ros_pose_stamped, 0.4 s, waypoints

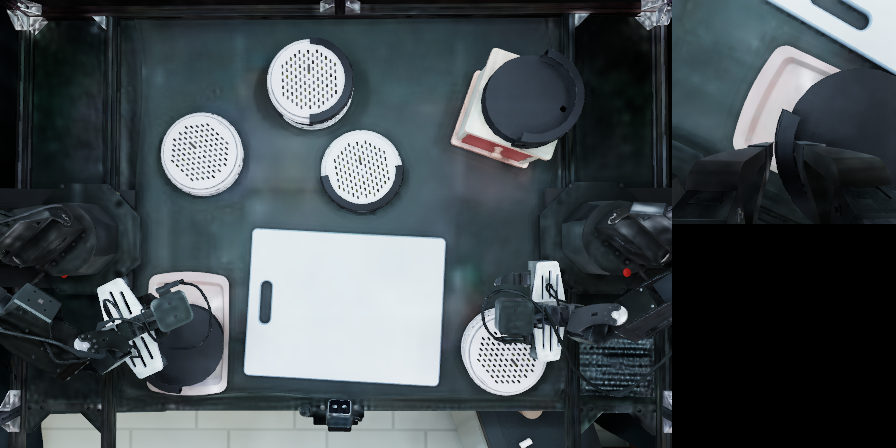R -107 -280 71, 0 41 -91, -100 1 0, 50. L -124 302 86, 10 -17 -98, -90 -43 -2, 17. Camera 2 -5 867, 3 1 -100, 0 -100 -1
right_pose: {position: {x: -0.1073, y: -0.2804, z: 0.0714}, orientation: {x: -0.689, y: 0.694, z: 0.148, w: 0.147}}
right_gripper: {position: 0.0501}
left_pose: {position: {x: -0.1235, y: 0.3015, z: 0.0858}, orientation: {x: 0.840, y: -0.533, z: 0.091, w: 0.046}}
left_gripper: {position: 0.0165}

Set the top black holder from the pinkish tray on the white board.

right_pose: {position: {x: -0.1872, y: -0.3432, z: 0.0670}, orientation: {x: -0.689, y: 0.692, z: 0.151, w: 0.150}}
right_gripper: {position: 0.0504}
left_pose: {position: {x: -0.1024, y: 0.1804, z: 0.1176}, orientation: {x: 0.846, y: -0.523, z: 0.090, w: 0.054}}
left_gripper: {position: 0.0000}
